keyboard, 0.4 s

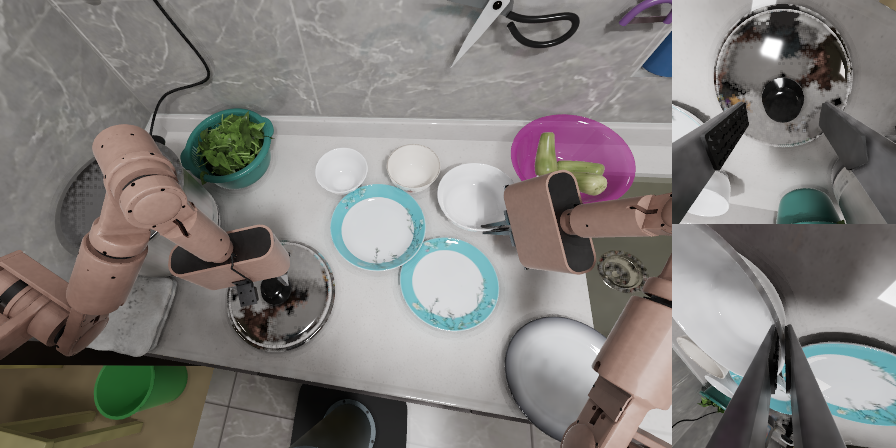R 224 628 253, -29 89 34, 18 40 -90, 5. L -218 581 147, 0 100 -1, -98 0 -18, 70. Camera 684, -13 91 41, 99 14 0

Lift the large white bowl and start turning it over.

R> a2 r21 s2 x5
